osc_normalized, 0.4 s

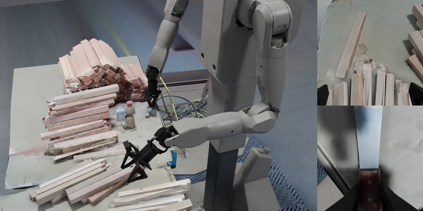R 250 -478 21, 7 9 -99, 82 -58 1, 25. L 605 285 261, 79 6 -61, -2 -99 -12, 90. Base. Camera 836 1334 1315, -27 -78 -56, -94 33 0

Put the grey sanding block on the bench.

[0.002, 0.024, -0.024, 0.016, 0.005, 0.002, 0.00, 0.000, 0.000, 0.000, 0.000, 0.000, 0.000, -0.98, 0.000, 0.000, 0.000]
